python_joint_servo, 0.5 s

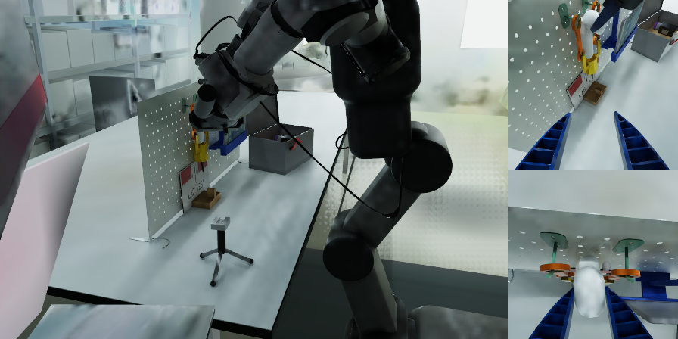R joints -114 -38 92 -107 -68 75 7, 447 -1 303, 59 -2 -81, 7 -99 8, 34. L joints -60 108 -84 -123 -172 22 -153, 354 193 301, 43 -75 -50, -86 -50 1, 49. Camera -49 1175 575, 27 -90 -34, -96 -29 0
right.servo_j([-1.990, -0.662, 1.600, -1.871, -1.194, 1.315, 0.114])
right.gripper.move(0.034)
left.servo_j([-1.046, 1.885, -1.474, -2.152, -3.010, 0.381, -2.674])
left.gripper.move(0.049)

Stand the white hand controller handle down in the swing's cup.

right.servo_j([-1.921, -0.636, 1.611, -1.870, -1.120, 1.317, 0.144])
right.gripper.move(0.000)
left.gripper.move(0.050)
